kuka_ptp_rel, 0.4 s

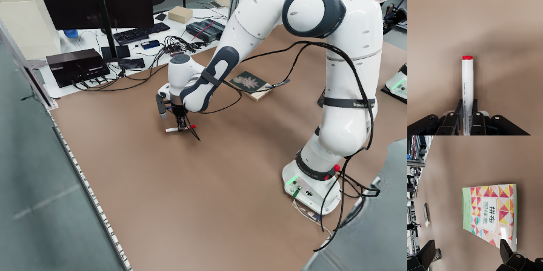R joints -24 27 -41 -115 50 85 -68, 349 -821 168, 28 76 -58, -20 -54 -82, 87. L joints 11 28 12 -127 -12 153 -34, 500 756 19, 0 -1 -100, 92 -40 0, 14. Camera -56 1151 773, 46 -46 -76, -63 -77 8

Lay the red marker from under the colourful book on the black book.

R: GRIP(87.6)
L: PTP_REL {A1 -4.58, A2 -6.87, A3 1.69, A4 -2.39, A5 3.02, A6 -4.41, A7 -6.22}
L: GRIP(0.0)
